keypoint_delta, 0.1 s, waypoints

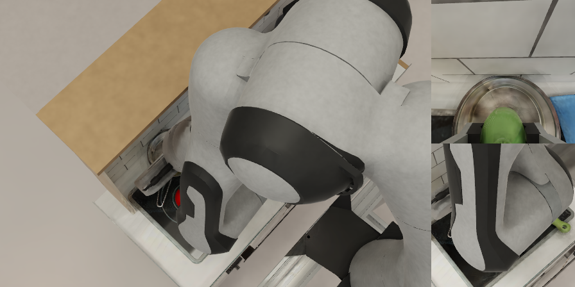R -79 995 294, -28 94 19, 68 5 73, 33. Camera 1036, 0 95 30, 100 0 0

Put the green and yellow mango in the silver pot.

R500503501502500503496499496
